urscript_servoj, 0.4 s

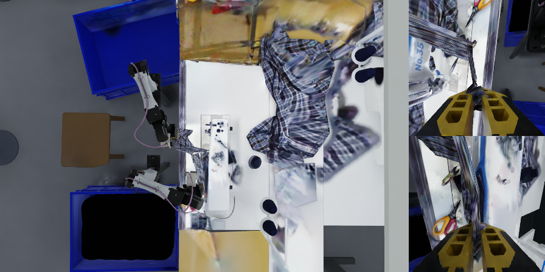R joints -21 77 85 -75 -23 -110, 286 -293 274, 48 22 -85, 87 0 49, 7. L joints -71 73 66 -52 -15 20, 142 -35 213, 40 -39 -83, -91 -14 -38, 9. Camera 301 -64 2017, 0 2 -100, 100 0 0
servoj([-0.3717, 1.3353, 1.4871, -1.3162, -0.3962, -1.9186]) # right
rq_move(236) # right
servoj([-1.2336, 1.2725, 1.1561, -0.9031, -0.2532, 0.3481]) # left
rq_move(230) # left

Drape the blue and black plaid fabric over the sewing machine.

servoj([-0.3653, 1.3152, 1.4794, -1.3244, -0.3918, -1.9128]) # right
rq_move(255) # right
servoj([-1.1790, 1.2047, 1.1282, -0.9329, -0.2236, 0.4173]) # left
rq_move(255) # left
